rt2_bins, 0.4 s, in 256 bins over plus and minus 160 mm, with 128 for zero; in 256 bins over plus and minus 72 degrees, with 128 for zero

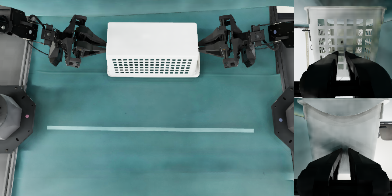R 211 -145 100, -1 93 -38, -100 0 3, 9. L 210 153 99, -4 -93 -38, 100 -2 -4, 10. Camera -160 10 818, 28 1 -96, 1 -100 -1

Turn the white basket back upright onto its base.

0 128 128 128 128 128 128 222 128 128 129 128 128 128 220
